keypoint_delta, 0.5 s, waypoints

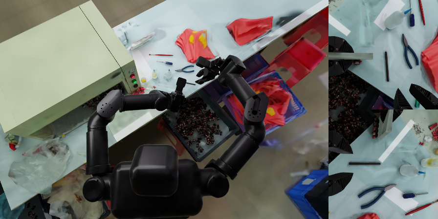R 224 1029 529, -41 91 9, 22 0 98, 39. L 99 1057 431, 17 84 52, 95 1 -32, 6. Camera 1125, 0 95 30, 100 0 0

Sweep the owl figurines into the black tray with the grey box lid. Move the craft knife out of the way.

R500499500499501497501501505 L517499494515501490528501493
